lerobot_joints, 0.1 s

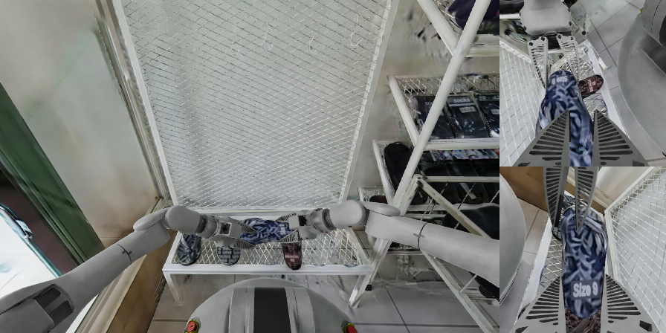R joints -34 -48 -62 -87 -5 0 31, 450 -56 166, 42 58 -69, 82 8 57, 70. L joints 53 41 33 -85 19 -14 -48, 402 56 170, 33 -66 -68, -81 16 -56, 40. Base. Camera -127 24 814, 86 5 -51, 4 -100 -4
{"right_j1.pos": -34.0, "right_j2.pos": -48.4, "right_j3.pos": -62.5, "right_j4.pos": -86.6, "right_j5.pos": -5.4, "right_j6.pos": -0.1, "right_j7.pos": 31.1, "right_grip.pos": 59, "left_j1.pos": 52.6, "left_j2.pos": 40.5, "left_j3.pos": 33.5, "left_j4.pos": -85.0, "left_j5.pos": 18.7, "left_j6.pos": -14.4, "left_j7.pos": -47.9, "left_grip.pos": 33, "forward.pos": 0.0, "left.pos": 0.0, "turn_left.pos": 0.0}

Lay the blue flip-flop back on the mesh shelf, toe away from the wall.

{"right_j1.pos": -34.5, "right_j2.pos": -49.8, "right_j3.pos": -62.0, "right_j4.pos": -89.2, "right_j5.pos": -5.1, "right_j6.pos": -1.4, "right_j7.pos": 31.3, "right_grip.pos": 25, "left_j1.pos": 52.6, "left_j2.pos": 40.5, "left_j3.pos": 33.5, "left_j4.pos": -84.9, "left_j5.pos": 18.9, "left_j6.pos": -14.6, "left_j7.pos": -48.0, "left_grip.pos": 34, "forward.pos": 0.0, "left.pos": -0.1, "turn_left.pos": 0.0}
